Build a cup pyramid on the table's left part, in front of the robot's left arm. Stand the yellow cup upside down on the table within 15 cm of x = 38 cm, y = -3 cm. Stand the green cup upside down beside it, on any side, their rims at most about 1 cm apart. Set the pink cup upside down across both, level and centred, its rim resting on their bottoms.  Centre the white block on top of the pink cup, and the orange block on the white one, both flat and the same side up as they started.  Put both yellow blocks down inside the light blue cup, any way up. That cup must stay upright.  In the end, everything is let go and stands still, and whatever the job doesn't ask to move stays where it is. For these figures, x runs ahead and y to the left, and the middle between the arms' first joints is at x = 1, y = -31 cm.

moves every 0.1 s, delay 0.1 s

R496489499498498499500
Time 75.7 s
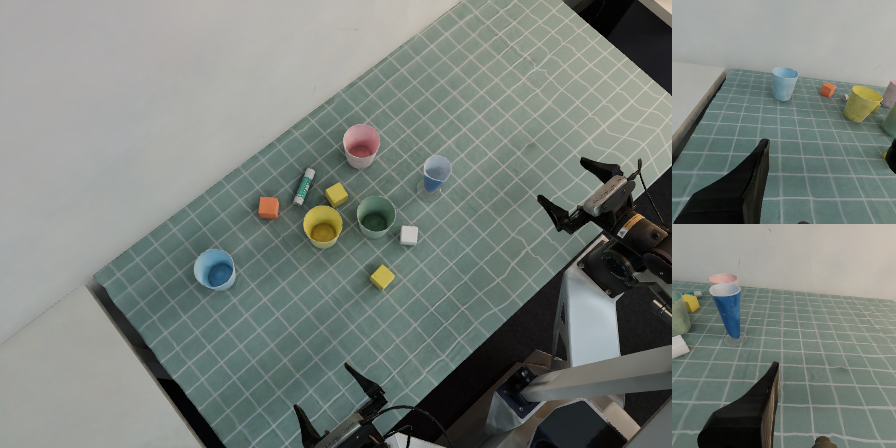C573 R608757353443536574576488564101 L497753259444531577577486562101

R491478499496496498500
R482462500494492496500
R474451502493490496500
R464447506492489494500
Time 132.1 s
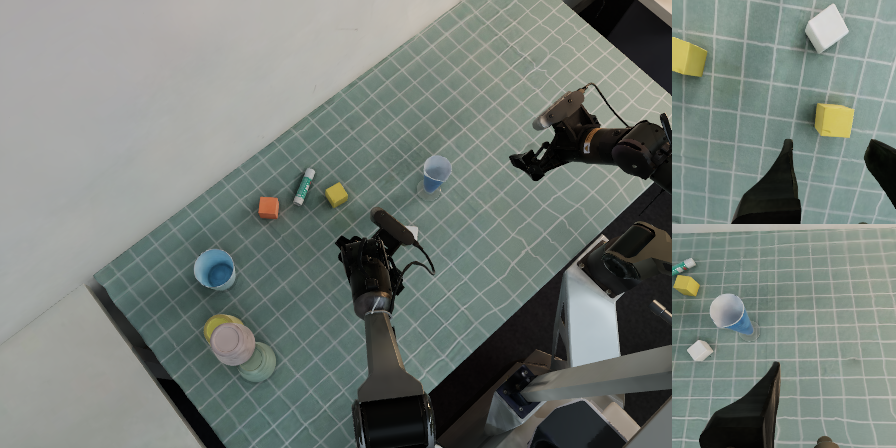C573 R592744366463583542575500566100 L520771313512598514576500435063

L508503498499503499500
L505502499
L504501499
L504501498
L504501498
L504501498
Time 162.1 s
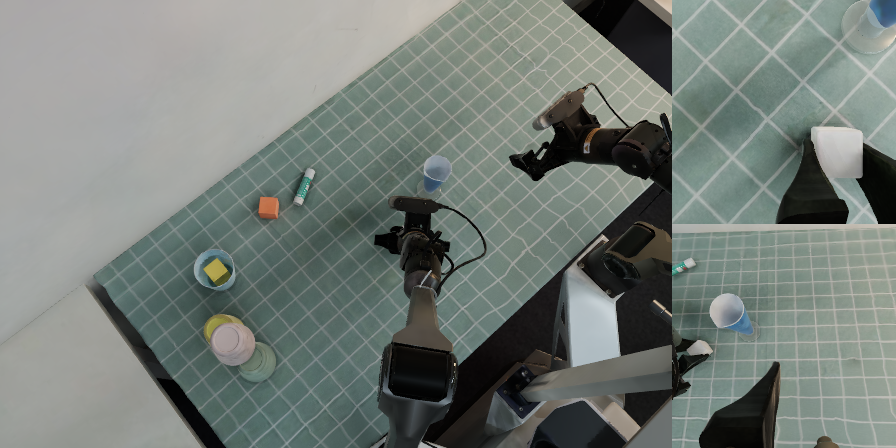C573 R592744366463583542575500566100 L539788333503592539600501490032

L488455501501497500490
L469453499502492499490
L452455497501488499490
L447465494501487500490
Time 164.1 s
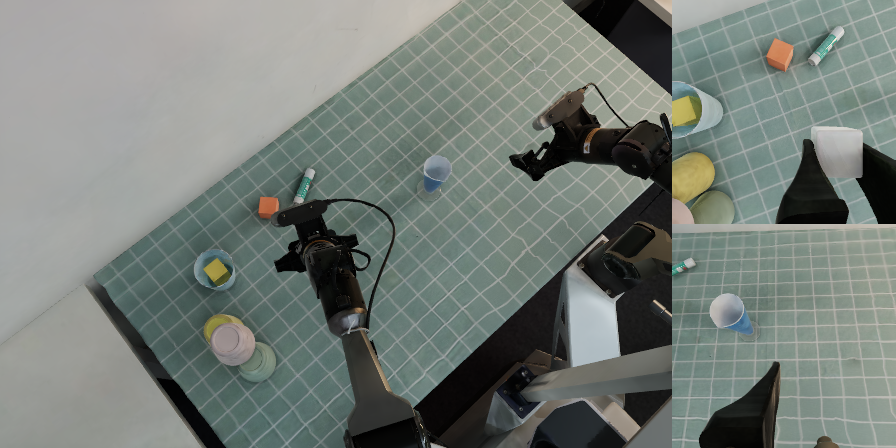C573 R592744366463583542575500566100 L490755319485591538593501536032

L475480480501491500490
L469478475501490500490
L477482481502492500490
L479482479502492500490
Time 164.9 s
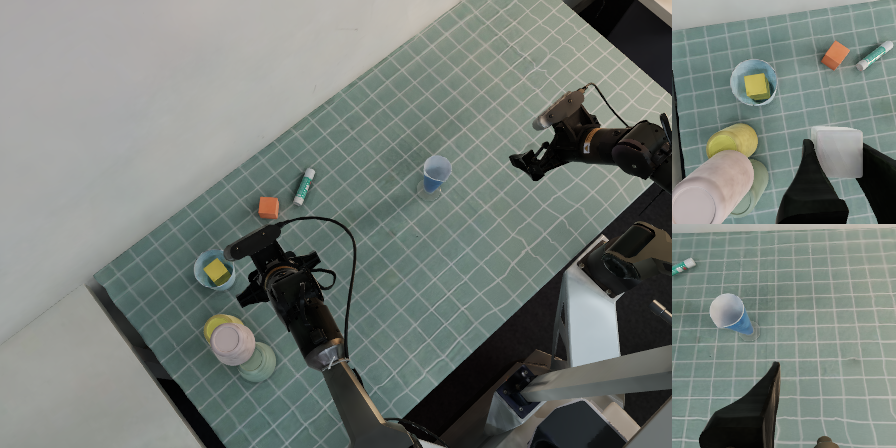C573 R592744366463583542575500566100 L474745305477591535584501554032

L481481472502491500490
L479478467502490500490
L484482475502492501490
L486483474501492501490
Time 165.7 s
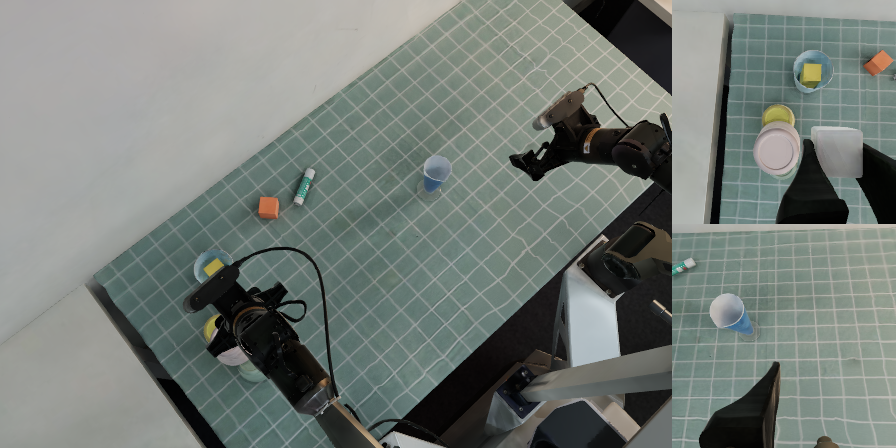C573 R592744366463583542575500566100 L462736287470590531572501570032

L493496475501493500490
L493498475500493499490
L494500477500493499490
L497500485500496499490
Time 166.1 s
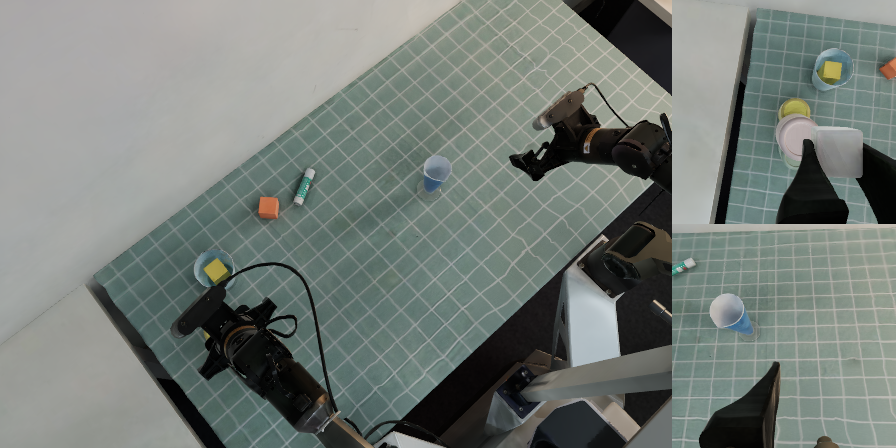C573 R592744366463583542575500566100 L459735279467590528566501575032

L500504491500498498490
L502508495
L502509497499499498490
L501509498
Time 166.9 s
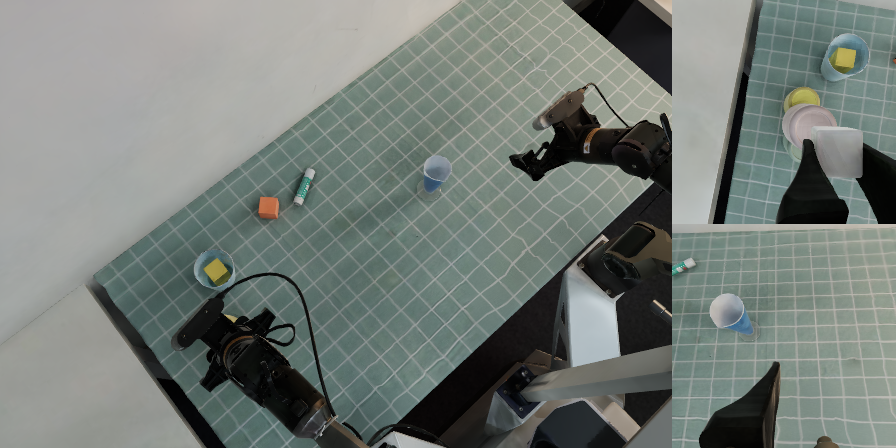C573 R592744366463583542575500566100 L460739276469592525564500577032

L498503500
L498502501
L498502500
L498502500
L498502500
L498502500
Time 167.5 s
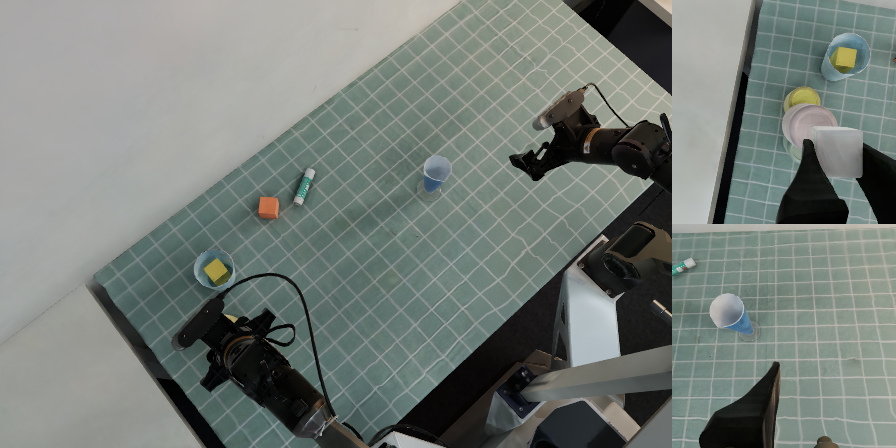C573 R592744366463583542575500566100 L460740276469592525564500577032

hold
hold
hold
hold
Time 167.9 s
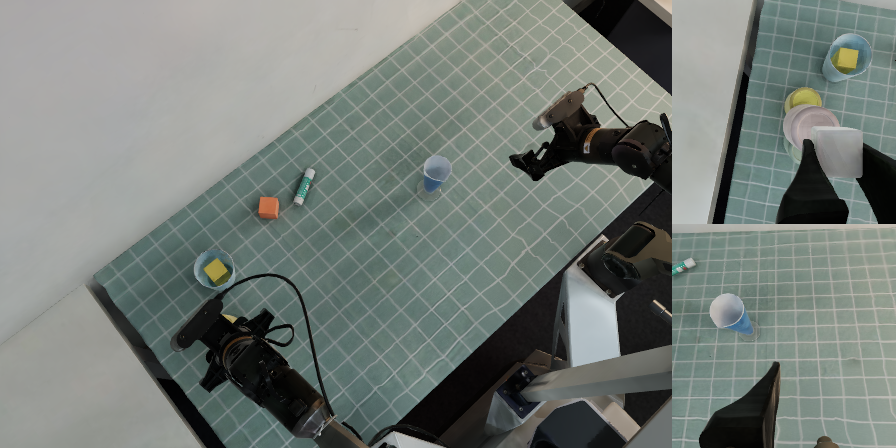C573 R592744366463583542575500566100 L459740276469592525564500577032

hold
L495506502
L489513503
L490516502499500499490
L494516501
L498511501
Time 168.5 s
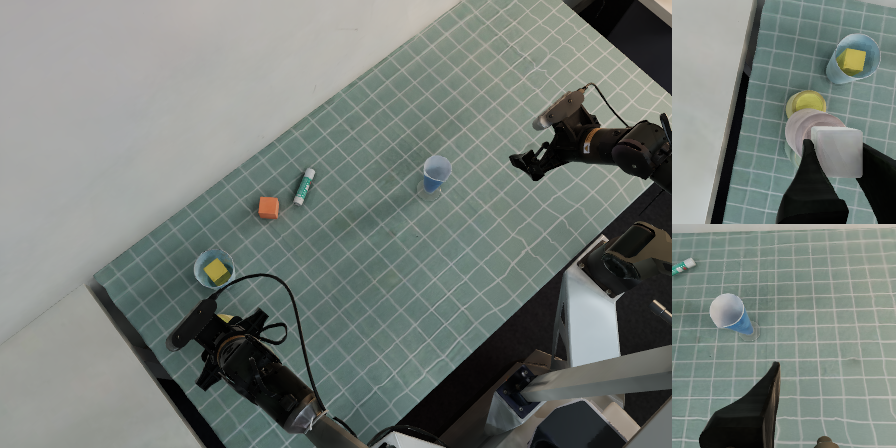C573 R592744366463583542575500566100 L456745276470592525563499578032

L500508501
L500504501
hold
hold
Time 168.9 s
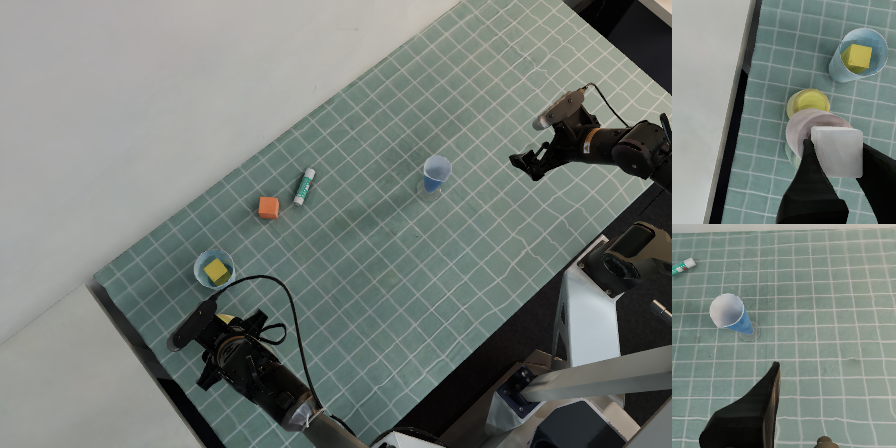C573 R592744366463583542575500566100 L456747276470592525563499578032

hold
L500500500499501500526
L500500500499501500526
L500499499499501500522
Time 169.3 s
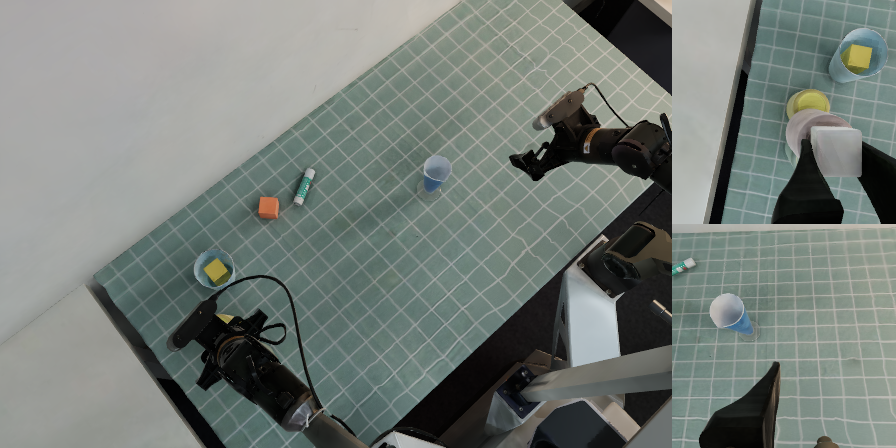C573 R592744366463583542575500566100 L456747277470592525563499578044

hold
hold
hold
hold
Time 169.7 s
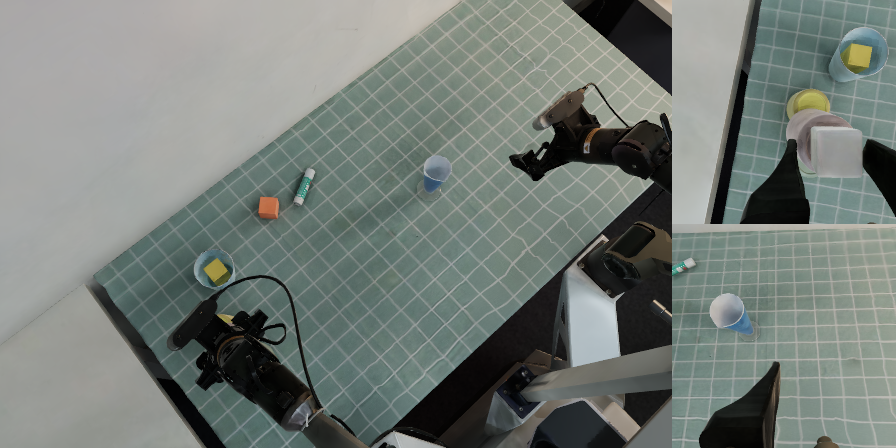C573 R592744366463583542575500566100 L456747277470592525563500577057

L500490500501500501500
L500481500502500503500
L500467500503500505500
L501455499505500506500
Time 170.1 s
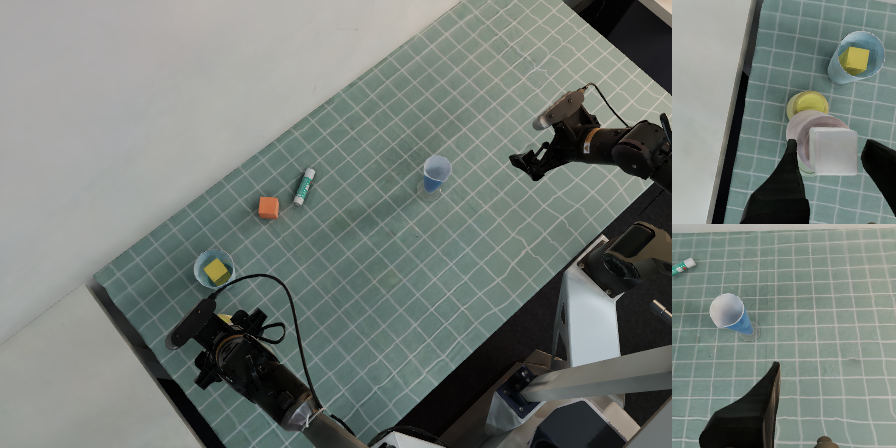C573 R592744366463583542575500566100 L456744277470592525563500577057

L502449509506505506505
L502449519505510506505
L501471531503514504500
L501494539501516501500
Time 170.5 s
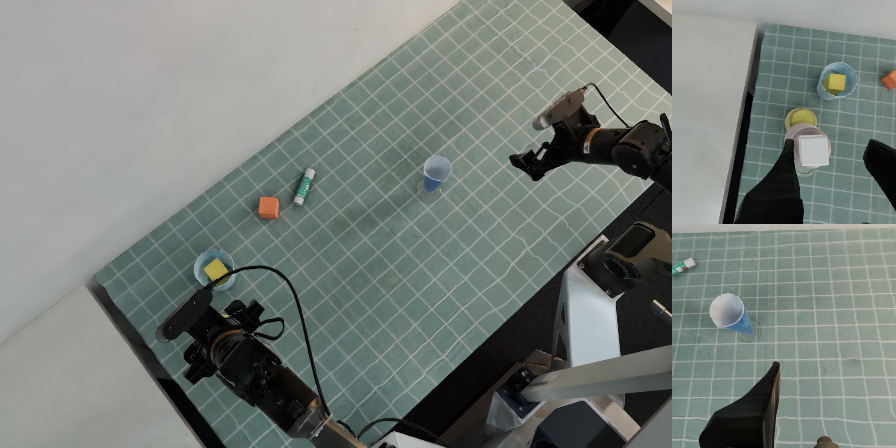C573 R592744366463583542575500566100 L455729280464588532568501573061

L500512541499516498500
L499518542499516498500
L499518543500516499500
L499517544501516500500
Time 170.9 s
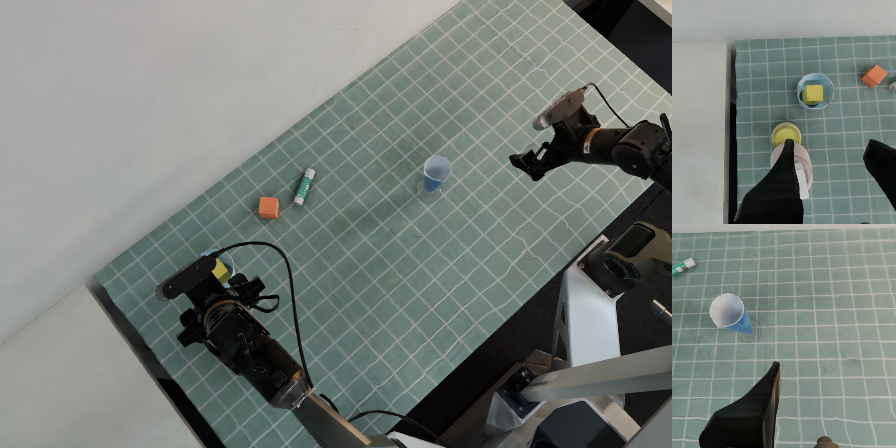C573 R592744366463583542575500566100 L454732293472589536580501560061

L500510531502511500500
L501511531502511500500
L502513534502512500500
L502517541502514501500
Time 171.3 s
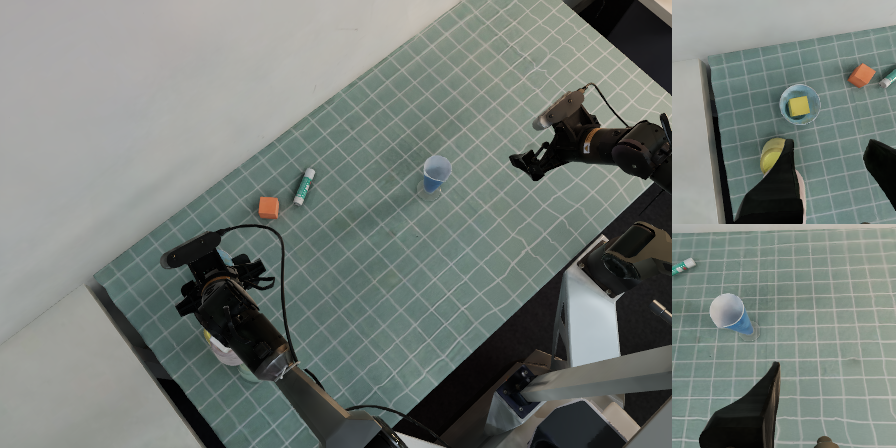C573 R592744366463583542575500566100 L454738303479590539587500548061

L502513530502510501500
L503514530502510501500
L504516533503511500500
L505519539503513500500
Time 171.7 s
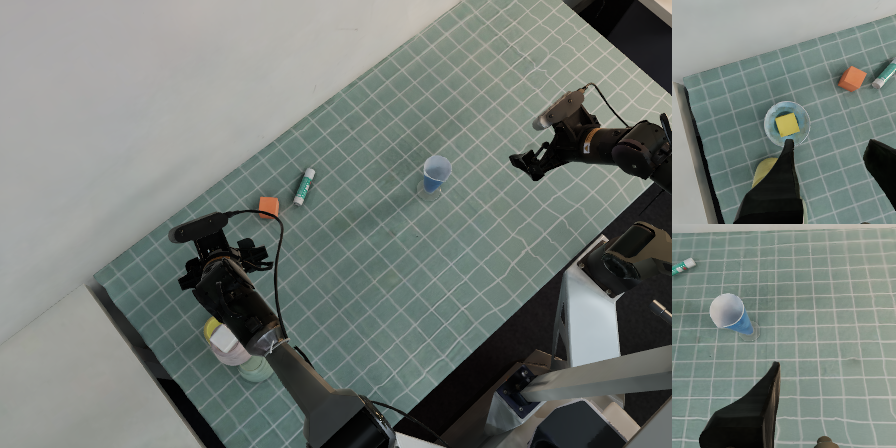C573 R592744366463583542575500566100 L455744312484590541593500537061

L505514529502510500500
L506515528502509500500
L507517531503510501500
L509521537503512501500
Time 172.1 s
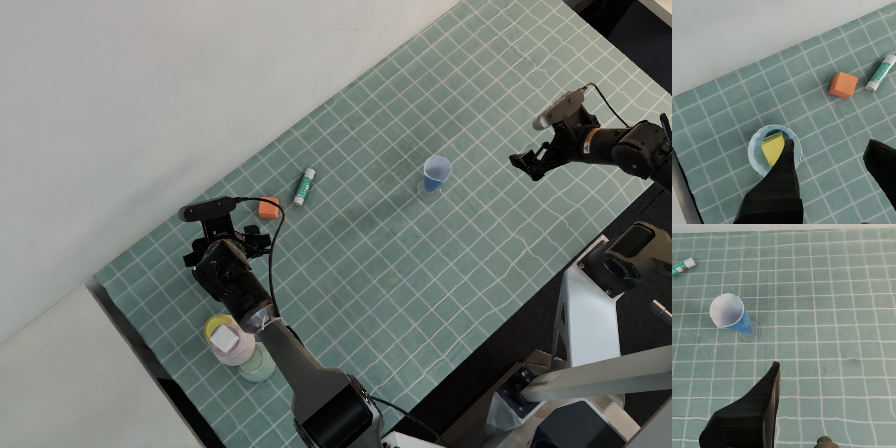C573 R592744366463583542575500566100 L456751321490590542597499525061

L507515528503509501500
L508516526503509500500
L509518529503510500500
L511521533503511501500
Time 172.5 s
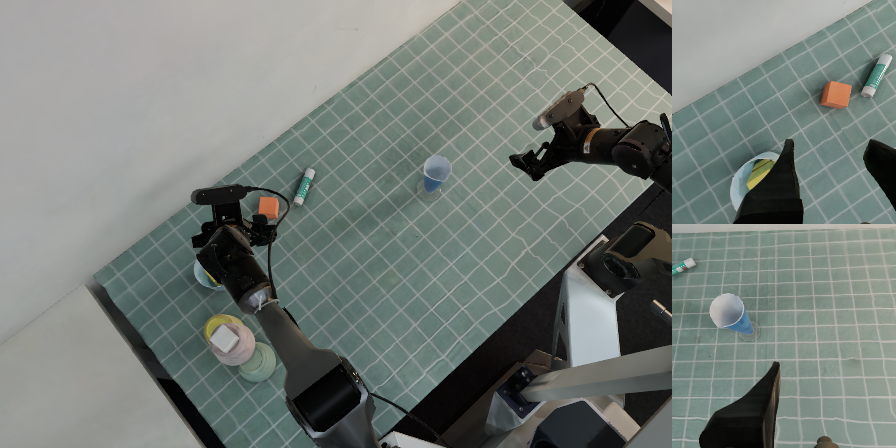C573 R592744366463583542575500566100 L458758330495590544599498514061

L510516526503508500500
L510514522503507500500
L508512520503506501500
L508511520503506501500
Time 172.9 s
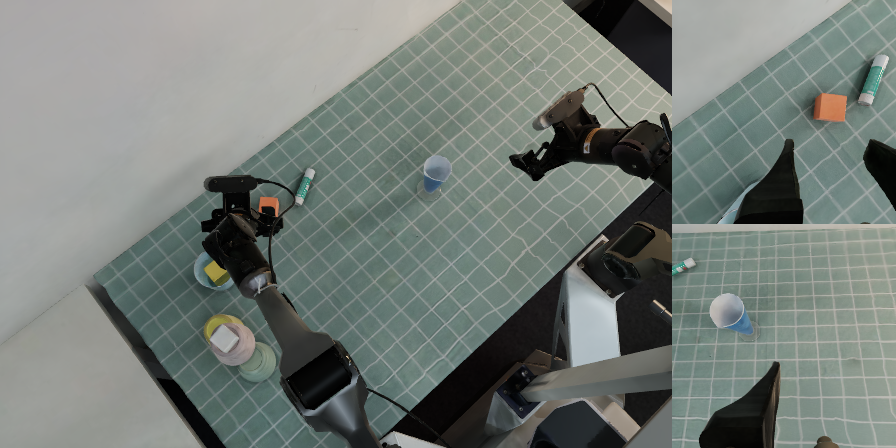C573 R592744366463583542575500566100 L461766337500589545600498504061

L508511518503506501500
L506507514502504500500
L505504513502503500500
L505502511503502500500
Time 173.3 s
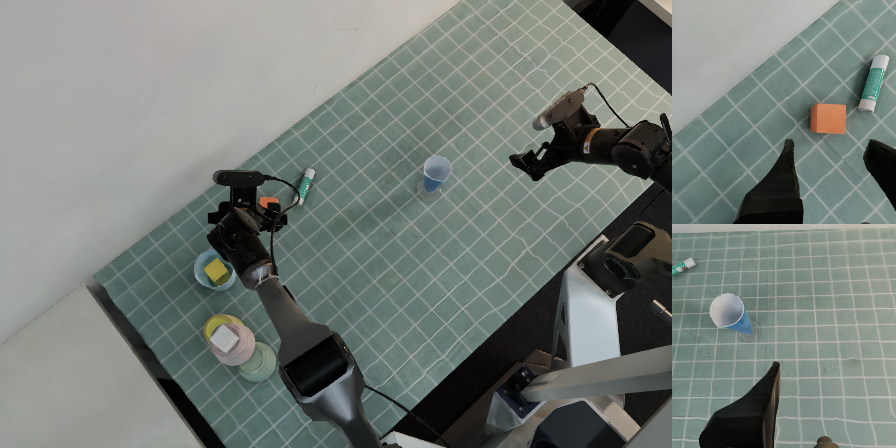C573 R592744366463583542575500566100 L463771341503589545600498498061

L506503510502502500500
L506503510502502500500
L506504510502502500500
L505504510502503500500
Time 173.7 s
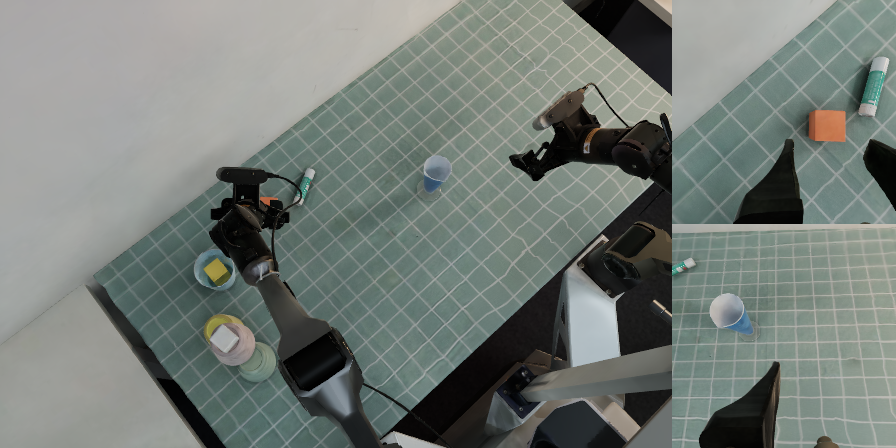C573 R592744366463583542575500566100 L464773343504589545600498495061

L504501508502502500500
L503499507
L502497505
L502496504
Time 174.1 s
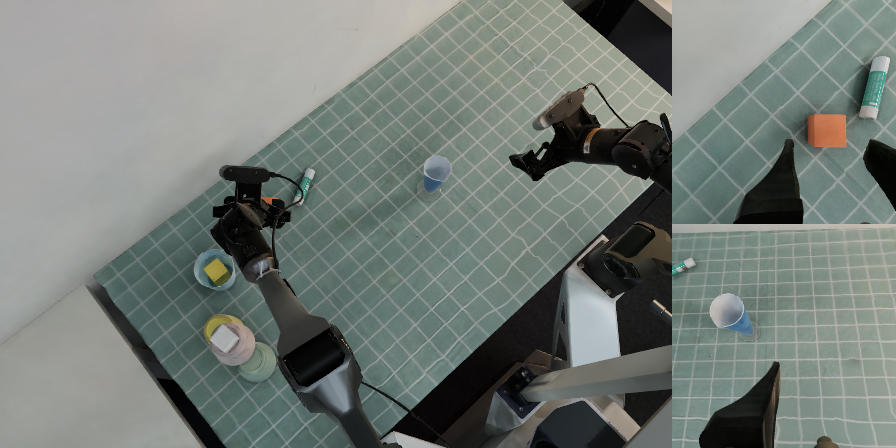C573 R592744366463583542575500566100 L465774344505589545600498493061

L502497504
L502497504
L502497503
L501497503
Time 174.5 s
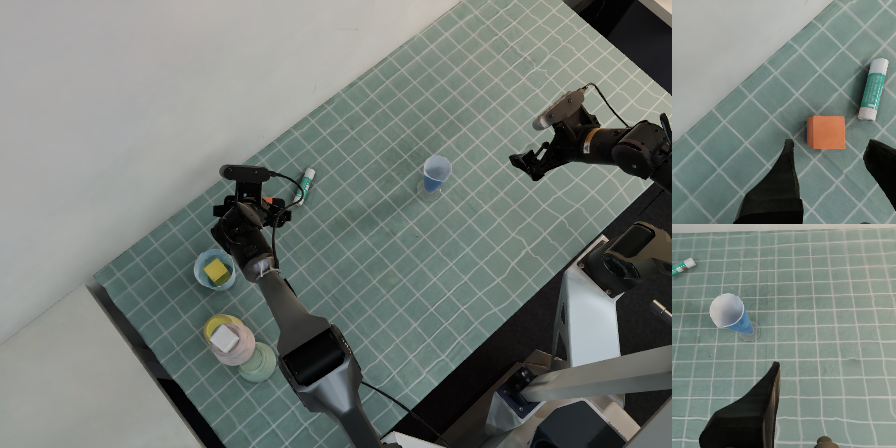C573 R592744366463583542575500566100 L465774345505589546600498493061

L500498502
hold
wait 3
L504512502
L507524505
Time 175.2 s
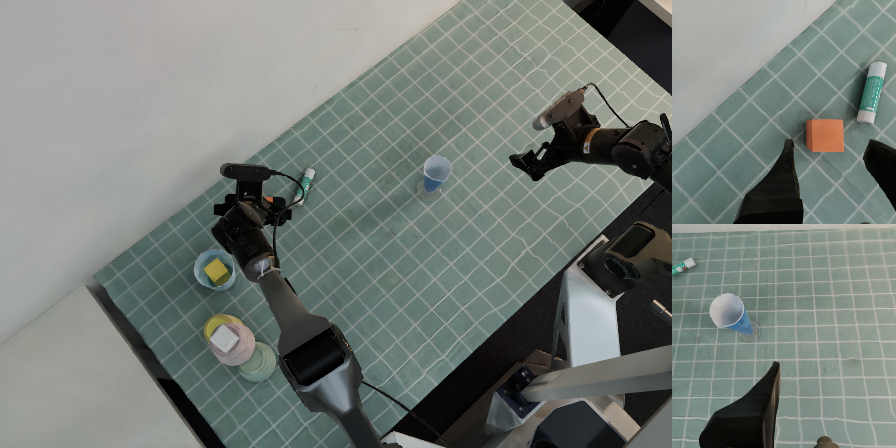C573 R592744366463583542575500566100 L465774346505588547600498493061

L507533505
L507539504
L504533501
L503525500
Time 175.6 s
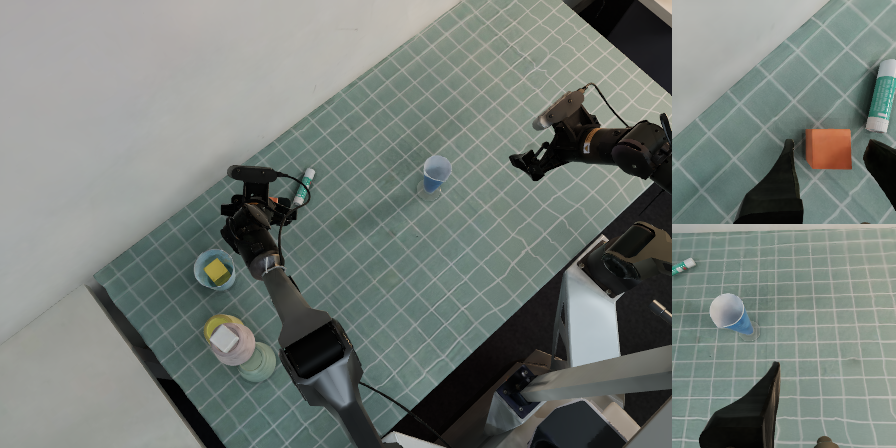C573 R592744366463583542575500566100 L467783348505588547600499493061

L502515499
L502509498
L502507497
L502507497
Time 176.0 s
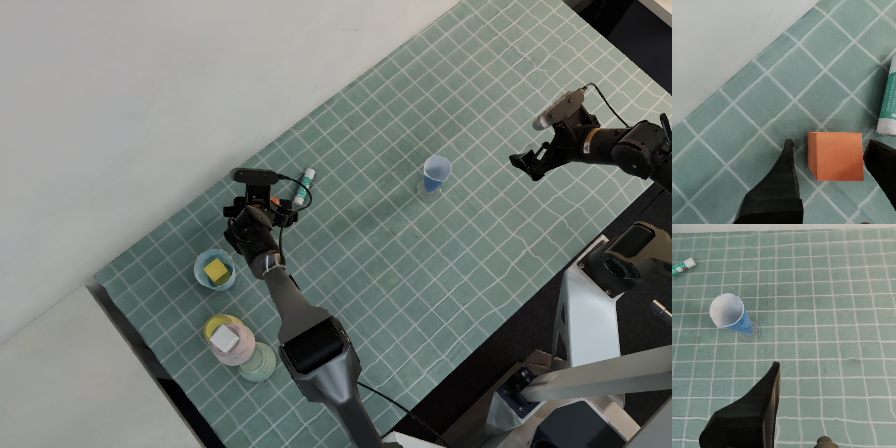C573 R592744366463583542575500566100 L467785349504588548600499493061

L502507497499500500460
L502506497499500500460
L501505497499500500460
L501502498500500499471
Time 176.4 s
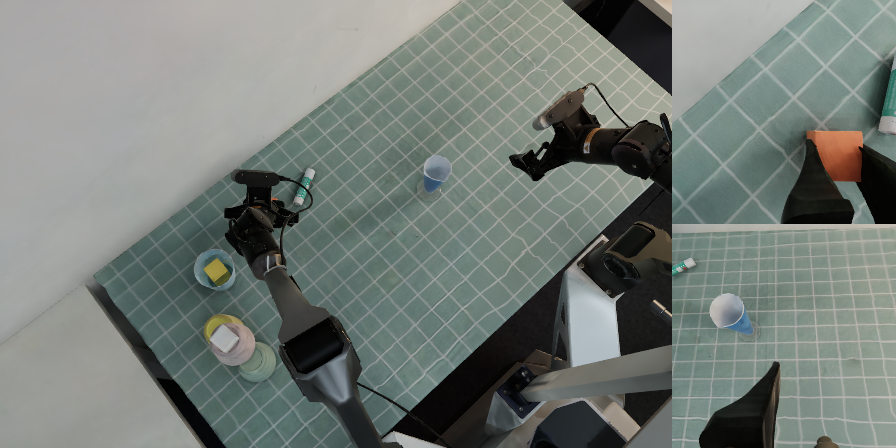C573 R592744366463583542575500566100 L467786348504588548600499493029

L501502498500500499473
L500501499500500500473
L499500499499500500473
hold
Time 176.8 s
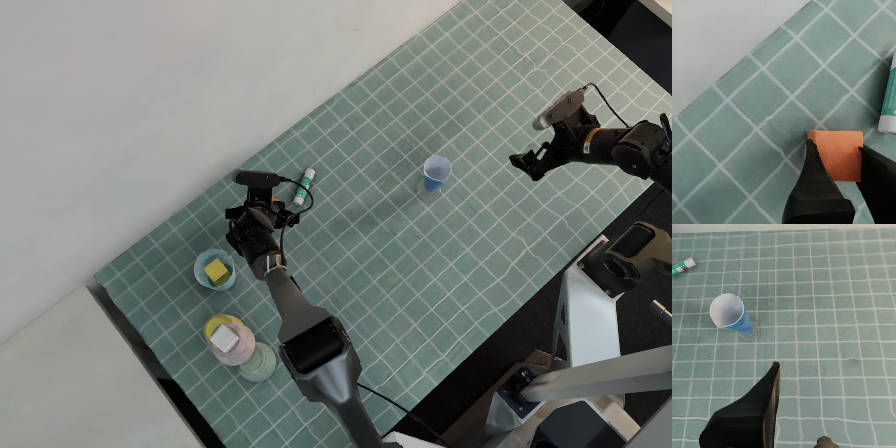C573 R592744366463583542575500566100 L468787348505588548600498493028

hold
L499490500
L500481500
L497466496500498500490
L495452493501497500490
L489440482501492501490
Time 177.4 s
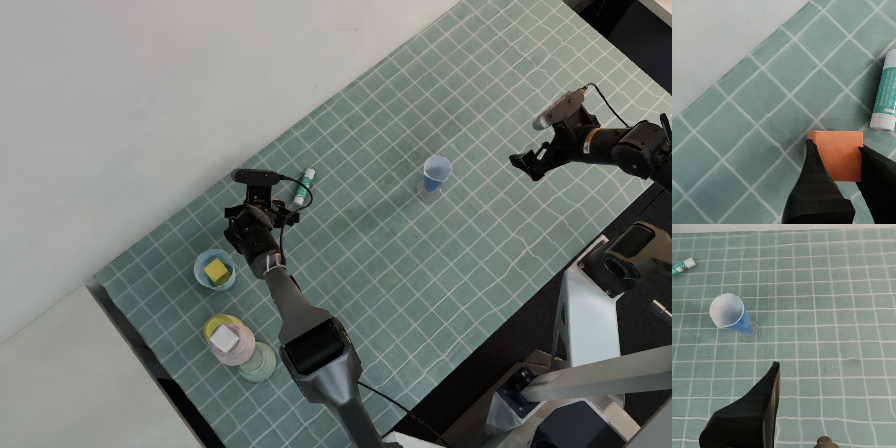C573 R592744366463583542575500566100 L468783347506589546600497493028

L483435471501488501490
L479438460501484501490
L479444452500482500490
L483450448499481500490
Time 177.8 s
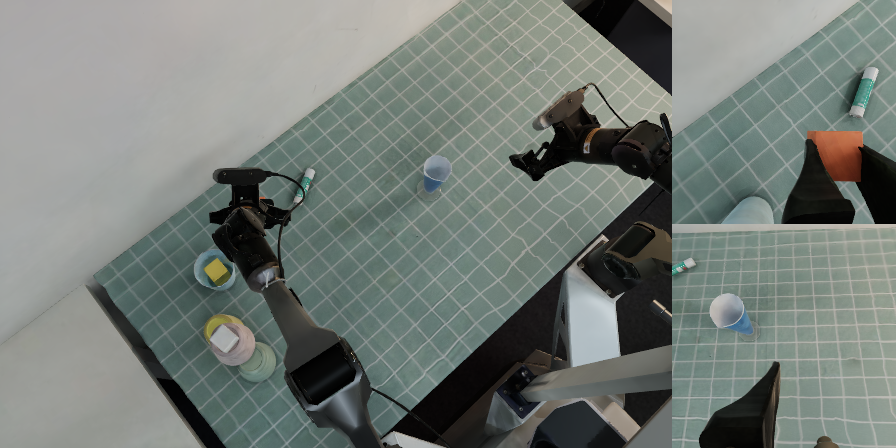C573 R592744366463583542575500566100 L463763339499588547600499506028

L486451446499480500490
L489453443500479500490
L491455442500479500490
L493458439501479501490
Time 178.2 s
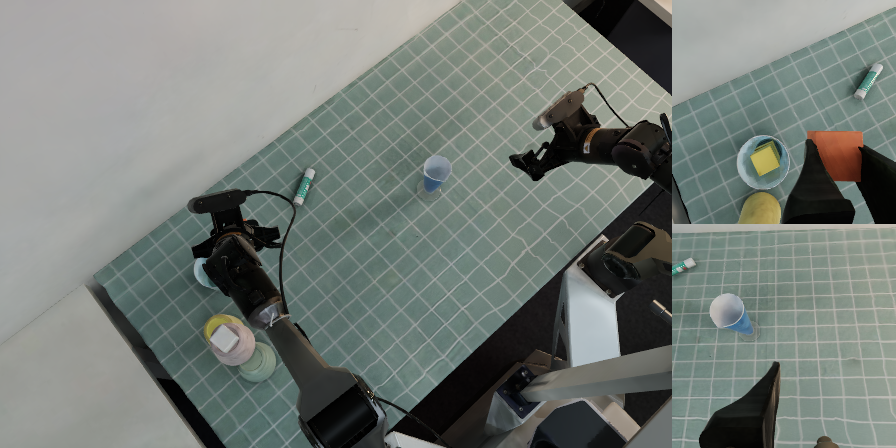C573 R592744366463583542575500566100 L459747322488588545596499527028

L496460438501478501490
L499467444501480501490
L501472450501482501490
L502477455501484501490
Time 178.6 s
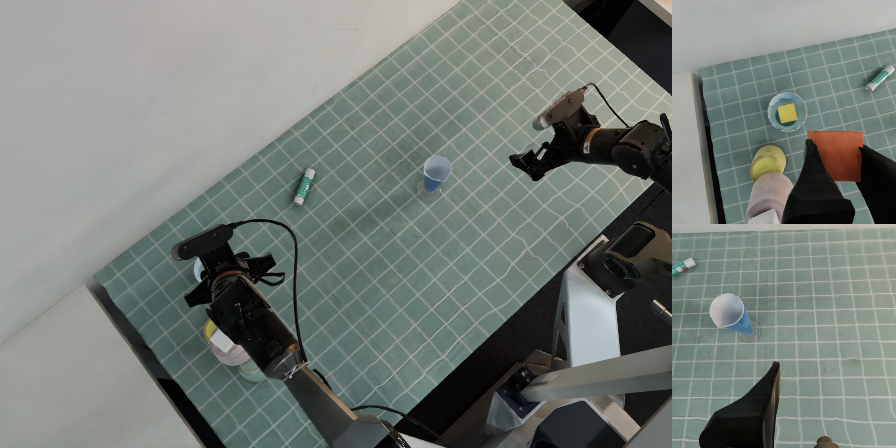C573 R592744366463583542575500566100 L458734303477588542588499548028

L501484468500489501490
L502486468501488501490
L504486464501487501490
L505484458501484501490
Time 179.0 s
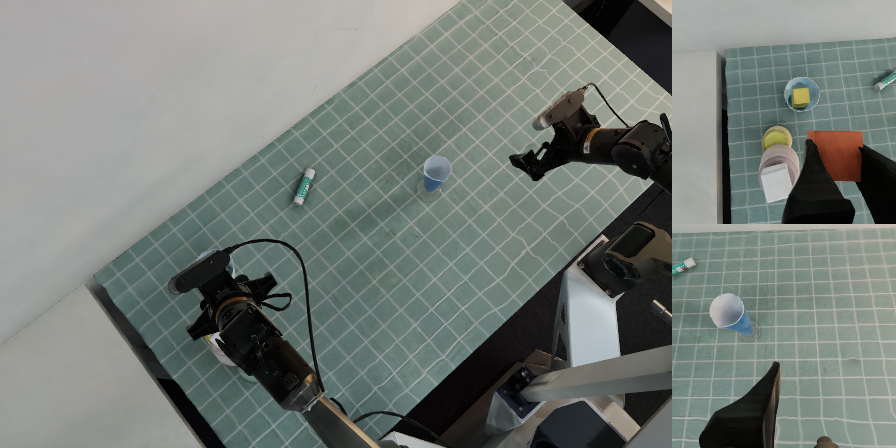C573 R592744366463583542575500566100 L459729292471587540580499560028

L503486467501488501490
L504493470501489501490
L505500471500489500490
L505503471500489500490
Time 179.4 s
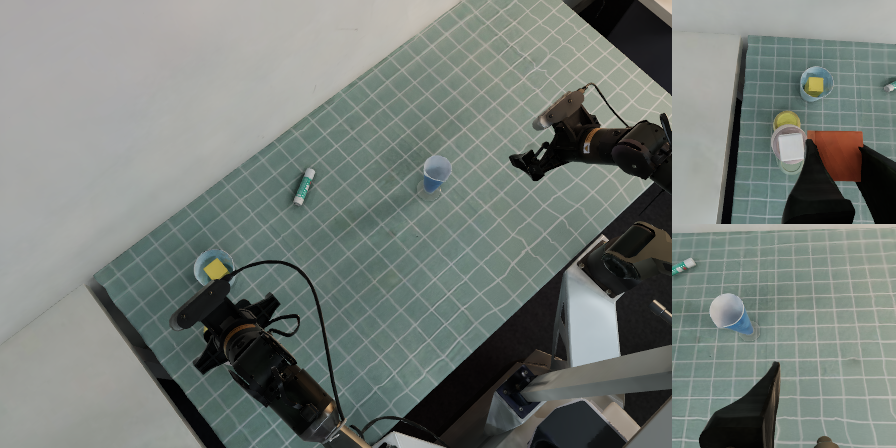C573 R592744366463583542575500566100 L461725282465587536572499570028

L503502474500490501490
L502500483500493501490
L500503490500496501490
L499506495
